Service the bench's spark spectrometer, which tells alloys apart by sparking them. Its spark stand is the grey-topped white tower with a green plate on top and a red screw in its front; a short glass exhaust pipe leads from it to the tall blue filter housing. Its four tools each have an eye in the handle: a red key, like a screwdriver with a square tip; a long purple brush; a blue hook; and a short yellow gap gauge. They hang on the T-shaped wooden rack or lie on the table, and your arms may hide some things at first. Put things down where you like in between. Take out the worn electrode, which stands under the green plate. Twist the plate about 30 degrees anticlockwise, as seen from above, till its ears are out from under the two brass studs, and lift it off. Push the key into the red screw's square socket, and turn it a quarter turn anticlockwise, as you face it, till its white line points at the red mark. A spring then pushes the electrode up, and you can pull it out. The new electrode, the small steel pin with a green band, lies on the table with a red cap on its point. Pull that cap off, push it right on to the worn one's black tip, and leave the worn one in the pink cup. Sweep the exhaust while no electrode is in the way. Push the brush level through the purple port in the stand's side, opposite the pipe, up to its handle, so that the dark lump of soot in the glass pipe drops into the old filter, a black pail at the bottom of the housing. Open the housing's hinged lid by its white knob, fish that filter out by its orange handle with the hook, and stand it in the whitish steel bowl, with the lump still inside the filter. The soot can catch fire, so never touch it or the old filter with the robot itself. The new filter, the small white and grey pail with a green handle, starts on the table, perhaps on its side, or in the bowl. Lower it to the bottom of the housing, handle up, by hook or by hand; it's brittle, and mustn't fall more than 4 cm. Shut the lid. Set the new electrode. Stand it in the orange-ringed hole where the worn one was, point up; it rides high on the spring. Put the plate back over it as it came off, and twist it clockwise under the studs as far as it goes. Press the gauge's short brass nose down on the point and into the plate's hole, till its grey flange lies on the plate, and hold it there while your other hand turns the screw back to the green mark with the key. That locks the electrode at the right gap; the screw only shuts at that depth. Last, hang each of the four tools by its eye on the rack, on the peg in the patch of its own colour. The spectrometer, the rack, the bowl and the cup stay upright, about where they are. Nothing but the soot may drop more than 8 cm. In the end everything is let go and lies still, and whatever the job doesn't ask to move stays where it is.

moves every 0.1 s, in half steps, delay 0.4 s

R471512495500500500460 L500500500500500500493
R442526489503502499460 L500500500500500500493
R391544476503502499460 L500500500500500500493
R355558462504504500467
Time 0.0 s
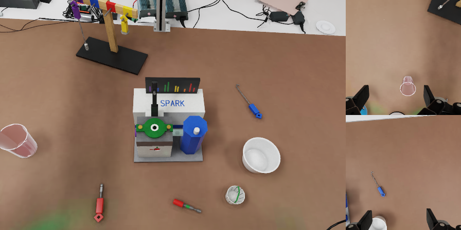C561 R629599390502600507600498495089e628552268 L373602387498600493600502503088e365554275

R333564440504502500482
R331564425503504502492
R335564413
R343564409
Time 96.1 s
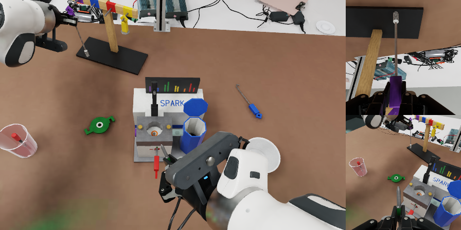C561 R500633294456567560580500560010e629560205 L417661433526565572405505530021e374570300

L521458373440452476490e492450403
L524458363432442477490
L519468344432434481490
L515472331434428487490
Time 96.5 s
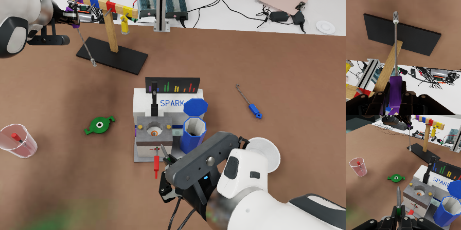C561 R500633294456567560580500560010e629560205 L423652418528578556404527512021e367560288

L506486323443422487490
L494502316451418488490
L479528321463414481490
L470548325470412476490
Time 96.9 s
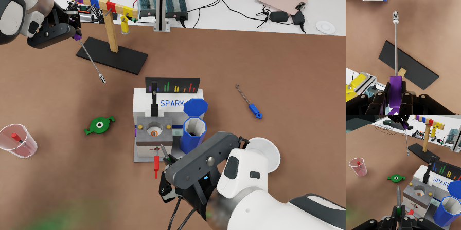C561 R500633294456567560580500560010e629560205 L429649399527590534409536480021e367555276

L461564343475418472490
L453572362477426468490
L454576388476434470490
L461580408472440468490
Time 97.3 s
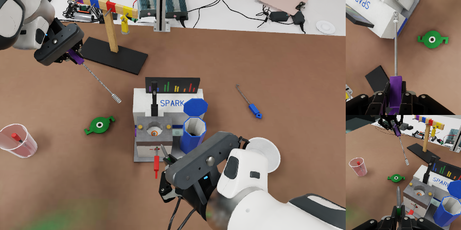C561 R500633294456567560580500560010e629560205 L434650373530594517428534439021e375551260

L467582421467448469490
L472584428464454470490
L473590436461458472490
L476598438455460474490
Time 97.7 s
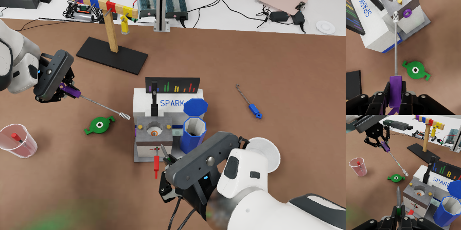C561 R500633294456567560580500560010e629560205 L432664350544589514464531412021e378550244

L481594449456466479490
L484588460460472486490
L491560479473482491490
L495534493482488494490
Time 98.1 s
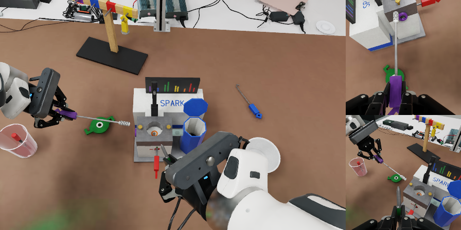C561 R500633294456567560580500560010e629560205 L428675340553584510487520403021e377550245

L498514503492492498490
L498502511496494500490
L499498513497494501490
L497498512497494501490
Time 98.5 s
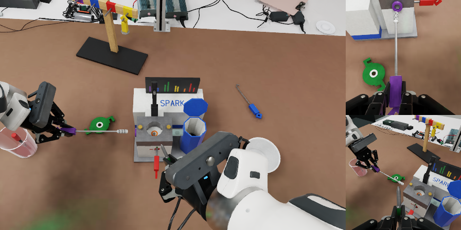C561 R500633294456567560580500560010e629560205 L426687332559581501500502400021e375550255

L497498512497494501490
L497500512497494501490
L497500512497494501490
L497500512497494501490
L497500512497494501490
L498500511497494501490
L497500510497494501490
L499502506
L500502504
L501502503
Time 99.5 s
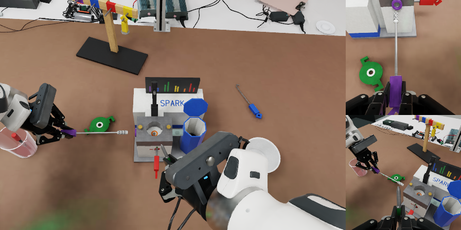C561 R500633294456567560580500560010e629560205 L426687332559580501501501400021e374550256

L501502503
L501502503
L501502503
L501502503
L501502503
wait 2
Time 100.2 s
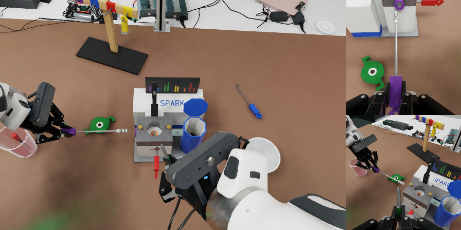C561 R500633294456567560580500560010e629560205 L426687333559580502502501400021e374550257

hold
hold
hold
hold
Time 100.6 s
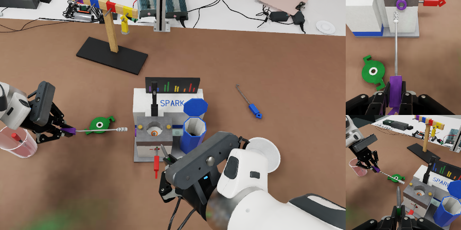C561 R500633294456567560580500560010e629560205 L426687333559580502503500400021e374550257

hold
L504502498501506498490
L511506497500508496490
L514506496500510496490
L516508496500512496490
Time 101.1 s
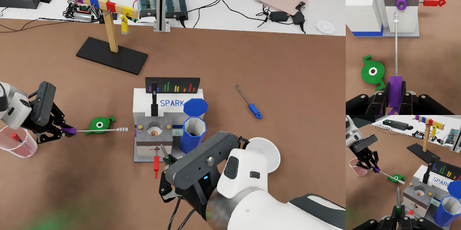C561 R500633294456567560580500560010e629560205 L426687333559581502503500400021e374550258

L519506495501512494490
L519506495503508495490
L518504497502506497490
L519504499
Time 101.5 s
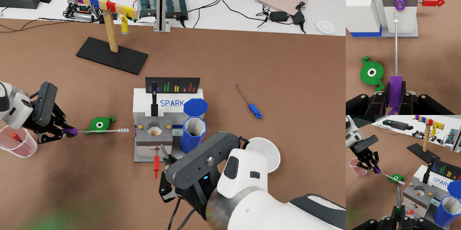C561 R500633294456567560580500560010e629560205 L427688333559580500502499400021e374550259

L521504503503502499490
L519504504
L521502503
L522502501
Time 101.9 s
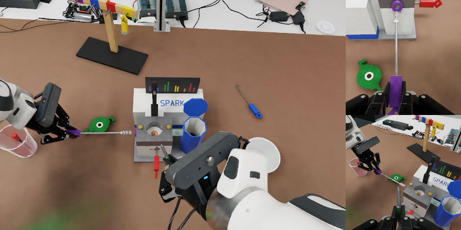C561 R500633294456567560580500560010e629560205 L429689333560580498500498400021e373551261

L522500501
L523500500
L526500499
L526498499
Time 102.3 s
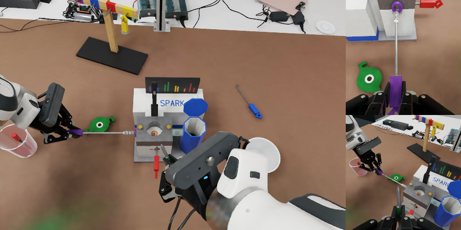C561 R500633294456567560580500560010e629560205 L431689333560580498498499400021e373551263

L533498499
L539496497
L543496497
L500500500500500500490
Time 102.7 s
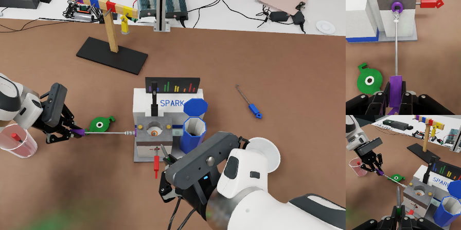C561 R500633294456567560580500560010e629560205 L432690334559581499498500400021e373551264

hold
hold
hold
L492496498
